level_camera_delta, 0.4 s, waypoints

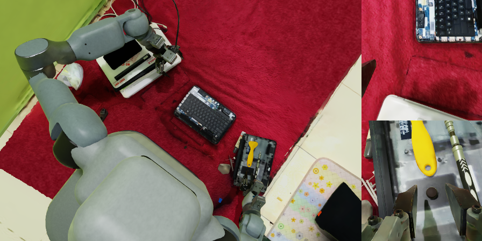R 333 1329 -214, 16 80 59, 93 7 -35, 30. L -22 1187 276, 49 79 -36, -59 0 -81, 100. Camera 1384, 0 100 4, 100 0 0

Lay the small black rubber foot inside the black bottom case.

R500451501501499499501 L500500500500500500501
